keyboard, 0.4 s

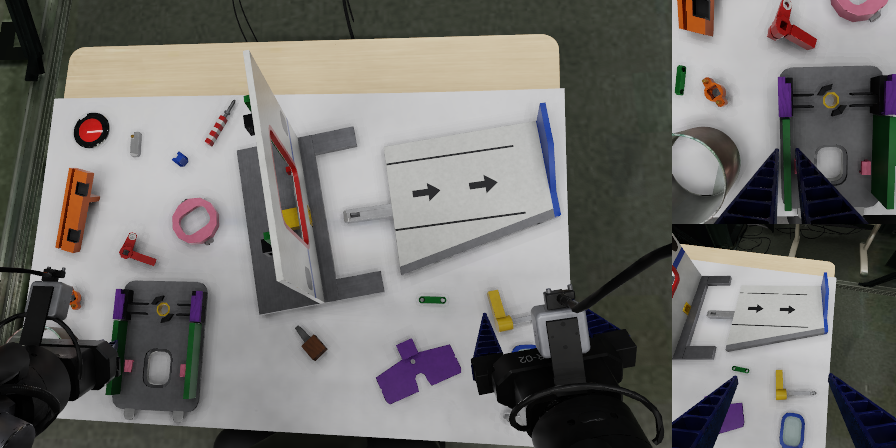R 123 695 46, -14 67 73, 98 1 19, 91. L -421 797 15, 1 94 34, 100 0 -4, 18. Camera 856, -13 97 21, 99 13 0

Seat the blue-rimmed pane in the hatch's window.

R> d3 f15 s17 k4 e1 x1 L> r12 s3
